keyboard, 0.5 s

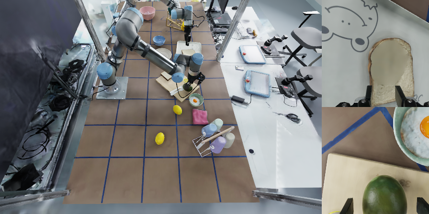R 245 944 726, 0 100 0, -57 0 -82, 88. L 279 933 1268, 8 91 -41, 16 -42 -89, 36. Camera 1010, 0 87 49, 100 -1 0

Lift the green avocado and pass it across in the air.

R> f5
